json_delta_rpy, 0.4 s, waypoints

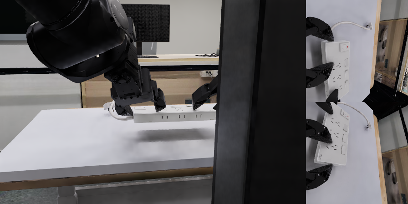R 213 -46 69, 70 31 -65, 21 -95 -23, 58. L 203 116 71, 77 -27 -57, -20 -96 18, 58. Camera -459 200 242, 96 -15 -22, -16 -99 0

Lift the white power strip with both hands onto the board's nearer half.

{"right": {"position": {"x": -14.5, "y": 6.8, "z": -37.5}, "rotation": {"roll": 0.8, "pitch": 0.1, "yaw": 0.6}, "grip": 0.60}, "left": {"position": {"x": -13.5, "y": -10.2, "z": -37.6}, "rotation": {"roll": -0.8, "pitch": -0.1, "yaw": -1.1}, "grip": 0.59}}
